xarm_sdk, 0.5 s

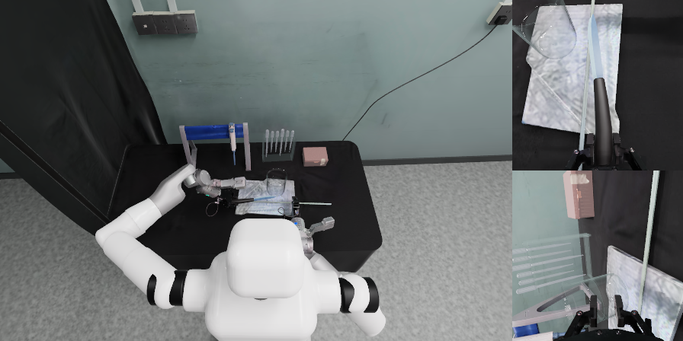R 429 -137 99, 91 0 -42, -42 1 -91, 21. L 426 122 93, 11 -53 -84, -99 -9 -8, 23. Camera -136 5 1222, 54 2 -84, 3 -100 0
right.set_servo_cartesian([429.4, -137.2, 98.9, -115.1, 0.4, -90.0])
right.set_gripper_position(255)
left.set_servo_cartesian([426.2, 122.2, 92.8, -174.8, -32.1, -87.8])
left.set_gripper_position(285)

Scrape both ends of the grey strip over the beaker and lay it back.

right.set_servo_cartesian([427.5, -200.9, 112.5, -113.6, 0.0, -90.4])
right.set_gripper_position(263)
left.set_servo_cartesian([427.1, 97.7, 69.3, -166.6, -25.0, -97.8])
left.set_gripper_position(153)
